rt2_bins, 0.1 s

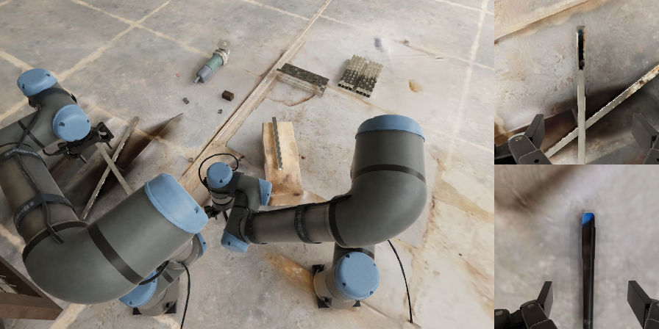R 264 77 35, 0 0 -100, 35 -94 0, 72. L 391 487 271, 0 0 -100, -62 79 0, 83. Camera -115 11 1007, 53 -2 -85, -3 -100 1

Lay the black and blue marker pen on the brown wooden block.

0 128 128 126 128 128 128 45 128 128 128 128 128 128 15
